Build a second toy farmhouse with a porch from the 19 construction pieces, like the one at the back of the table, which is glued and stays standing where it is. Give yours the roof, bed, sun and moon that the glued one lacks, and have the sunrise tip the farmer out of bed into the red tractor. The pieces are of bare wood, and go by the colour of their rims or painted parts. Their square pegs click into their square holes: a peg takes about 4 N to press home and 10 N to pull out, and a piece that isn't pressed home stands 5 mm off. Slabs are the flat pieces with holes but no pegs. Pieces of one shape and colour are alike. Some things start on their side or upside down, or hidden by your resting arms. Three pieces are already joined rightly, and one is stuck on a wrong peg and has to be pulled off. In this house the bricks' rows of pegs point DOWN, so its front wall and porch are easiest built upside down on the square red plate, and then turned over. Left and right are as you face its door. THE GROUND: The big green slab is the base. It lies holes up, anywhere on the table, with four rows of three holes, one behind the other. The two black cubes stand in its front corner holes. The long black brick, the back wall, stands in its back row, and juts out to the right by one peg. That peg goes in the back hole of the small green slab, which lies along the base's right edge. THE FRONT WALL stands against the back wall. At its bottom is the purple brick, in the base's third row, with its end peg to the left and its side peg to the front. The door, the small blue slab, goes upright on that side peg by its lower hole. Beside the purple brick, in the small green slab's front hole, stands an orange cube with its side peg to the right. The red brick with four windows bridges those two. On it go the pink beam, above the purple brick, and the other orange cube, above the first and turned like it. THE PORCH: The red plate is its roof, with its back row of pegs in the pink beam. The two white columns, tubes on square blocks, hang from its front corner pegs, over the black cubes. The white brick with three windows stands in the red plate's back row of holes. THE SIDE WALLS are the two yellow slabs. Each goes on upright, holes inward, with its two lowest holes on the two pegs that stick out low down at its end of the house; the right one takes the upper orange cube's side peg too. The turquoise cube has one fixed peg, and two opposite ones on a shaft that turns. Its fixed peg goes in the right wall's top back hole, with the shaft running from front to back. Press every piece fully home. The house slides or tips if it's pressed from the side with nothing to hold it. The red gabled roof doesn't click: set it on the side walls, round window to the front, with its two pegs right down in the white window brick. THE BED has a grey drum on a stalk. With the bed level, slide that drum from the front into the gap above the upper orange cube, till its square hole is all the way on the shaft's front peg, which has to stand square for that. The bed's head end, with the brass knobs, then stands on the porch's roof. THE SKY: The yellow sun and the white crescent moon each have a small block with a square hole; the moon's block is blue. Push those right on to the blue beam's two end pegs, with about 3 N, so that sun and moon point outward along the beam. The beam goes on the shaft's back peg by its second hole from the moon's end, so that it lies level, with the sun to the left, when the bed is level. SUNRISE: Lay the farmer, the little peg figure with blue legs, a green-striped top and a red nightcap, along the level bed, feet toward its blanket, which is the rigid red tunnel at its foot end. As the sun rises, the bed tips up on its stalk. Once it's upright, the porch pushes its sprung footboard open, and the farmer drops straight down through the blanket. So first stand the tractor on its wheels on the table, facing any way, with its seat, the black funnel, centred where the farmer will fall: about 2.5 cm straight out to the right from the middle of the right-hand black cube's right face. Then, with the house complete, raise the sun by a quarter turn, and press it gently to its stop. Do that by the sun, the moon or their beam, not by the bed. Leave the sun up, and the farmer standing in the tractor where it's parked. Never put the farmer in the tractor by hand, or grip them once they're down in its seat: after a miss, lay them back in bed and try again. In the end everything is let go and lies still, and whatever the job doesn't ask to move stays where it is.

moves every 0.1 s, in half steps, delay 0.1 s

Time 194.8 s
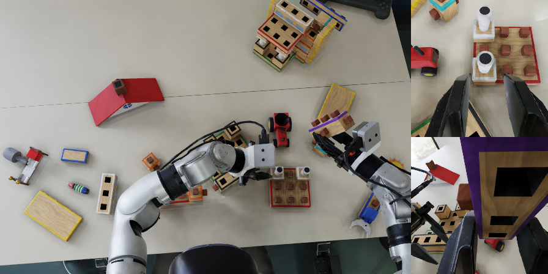C572 R563694318436527572577524559031e588670241 L540719303576565499499500400030e468687277

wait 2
R496494500510498495490 L476482500500494500500
R490486501523498490490 L452464498500488498500
R486482501529496488490 L445452488500490496500
R484480501529496486490 L437460487500488496500
R482480501531496486490 L435464483500488494500
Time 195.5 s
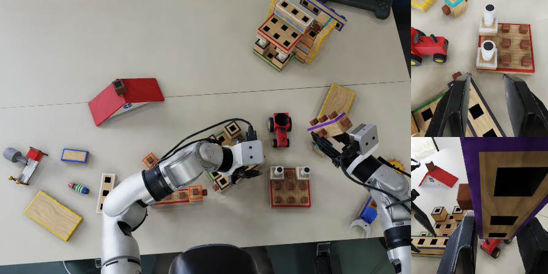C572 R561692318436522574577513562031e588672240 L532713303576565504505501400030e461686276

R480482501529496486490 L433468487500488496500
R478482500531494486490 L435470483500490494500
R474484500529494486490 L431476487502488496500
R474488500529494486490 L429480489502488496500
R470490500527494486490 L429482487502488496500
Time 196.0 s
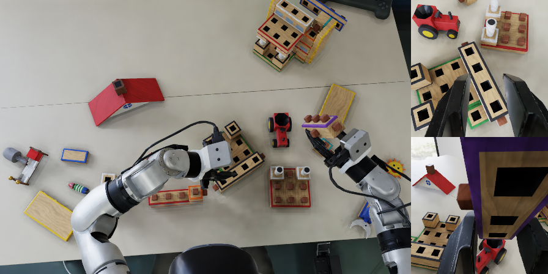C572 R557688319435511575575491566031e588675239 L516708302577563513516501401030e447685270

R470488500529496486490 L427486487502488494500
R468490500527494488490 L427488489502488496500
R466492497527494488490 L428486491504490494500
R464492499529494486490 L425490490502488494500
R464494497527494486490 L427494489502488494500
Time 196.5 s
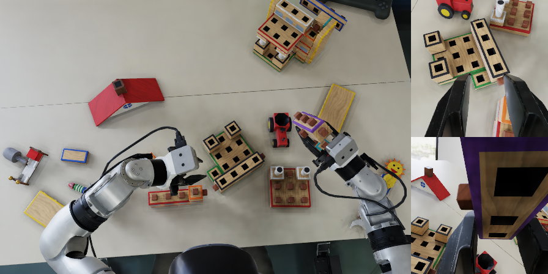C572 R551685319434501575571471564031e587680240 L499706300576561522527501404030e435684259

R462492499529494486490 L429496489502488494500
R460494497527494486490 L426498493504486494500
R460494497527494486490 L428502493504486496500
R458496497527494486490 L428510495506482494500
R454494499529494486490 L424514498506478494500
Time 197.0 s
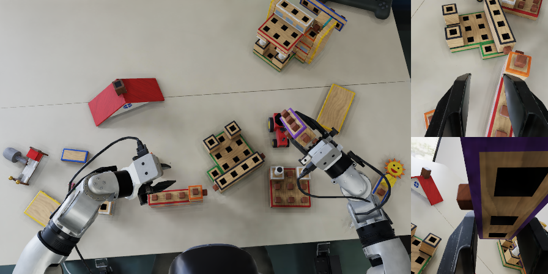C572 R544683320431492572566451557031e585685243 L483707297575558530537500407030e427681244

R458496499527494486490 L430514499508478495500
R454496499531494484490 L456504503506486498500
R448496498535494483490 L479498507506494500500
R440494498540492481490 L490472503500496494500e498496494
R438496497542492479490 L488452497493494485500
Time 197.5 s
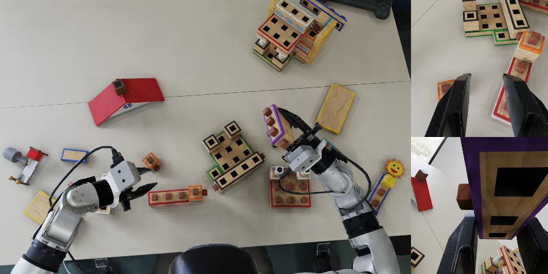C572 R535680321427482567558431544031e581690248 L473708297574554540546502411030e425679235

R438496499542492481490 L494456498486490473532
R438498497542492479490 L500470500483488465532
R438500497542492479490 L504482504483488459519
R438500497542492479490 L506486504481488458500
R440500498542490479490 L508486507481488458500
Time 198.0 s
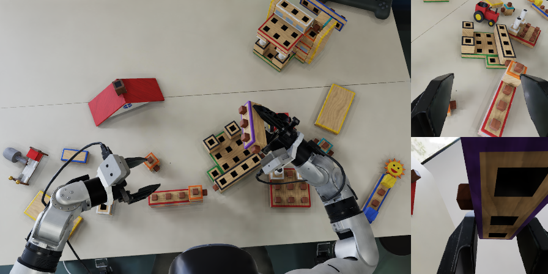C572 R521678322421473555543412518031e574695257 L475699297584536541549482415061e425682234

R440500496542490479490 L510486507479488458500
R442500496542490481490 L511484511481488458500
R442502494540490479490 L515484511481488458500
R444500494542490479490 L517486511481488458500
R446500494542490479490 L519490509479488458500
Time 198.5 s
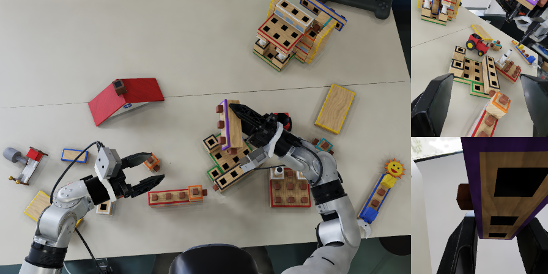C572 R512677323415469543531405493031e568695265 L478695300588515545547459422061e427688235

R450500494542490481490 L519490511479490458500
R454502495542490481490 L519490511481490458500
R456500493542490481490 L521490514481490458500
R458504493542490479490 L523490512481490458500
R463502491544490479490 L523490514479490458500
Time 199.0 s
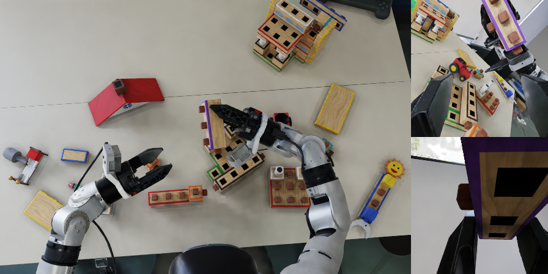C572 R503676324409471529518408465031e563692272 L483691303585492551535436431061e432696236

R466500494544490479490 L525488514481490458500
R476502494529492486490 L527488514481492458500
R484502493513494493490 L529486512483492459500e552550500
R488500493 L529488512488496471500e548542508
R489494491 L527490510493498485500
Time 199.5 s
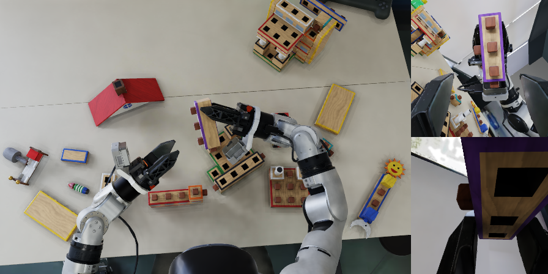C572 R500677324405476520510416447031e561688276 L489686308574471561515419443061e440705237

R489494491 L523494508
R489492491 L524498506494502498500
R490492493 L524498502
R494494496 L522498502e525514508
R498496498 L520500501496502498500e528516506
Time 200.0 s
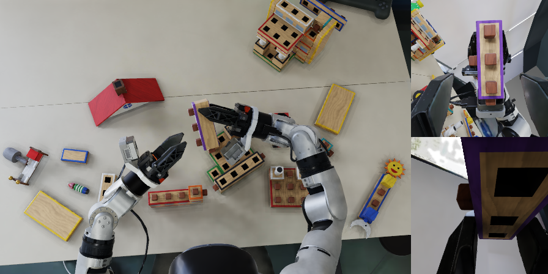C572 R499676323405476519511416446031e561687276 L492684311572469562513418445061e445709240

L518502501
L514508503496500502500
L512508501
L510510499
L508512497
